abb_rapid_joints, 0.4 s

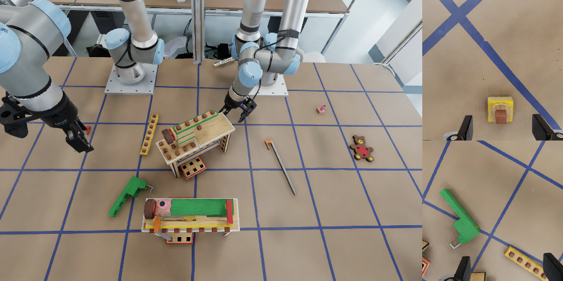R joints 82 -82 89 -98 -90 51, 570 -318 289, 0 0 -100, -86 -51 0, 79. L joints -100 -89 -140 -47 77 -60, 280 129 45, -16 -20 -97, 78 -62 0, 66. Camera 869 24 809, -50 5 -87, 2 100 4
T_ROB_R: MoveAbsJ [81.6,-81.9,88.7,-97.8,-89.6,51.4], vmax, fine, tool0;
T_ROB_R: g_MoveTo 78.5;
T_ROB_L: MoveAbsJ [-99.7,-88.8,-140.3,-47.4,77.0,-60.0], vmax, fine, tool0;
T_ROB_L: g_MoveTo 66.1;

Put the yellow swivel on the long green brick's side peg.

T_ROB_R: MoveAbsJ [81.6,-81.9,88.7,-97.9,-89.6,51.4], vmax, fine, tool0;
T_ROB_R: g_MoveTo 79.0;
T_ROB_L: MoveAbsJ [-100.2,-90.8,-141.3,-44.4,76.9,-60.5], vmax, fine, tool0;
T_ROB_L: g_MoveTo 65.7;
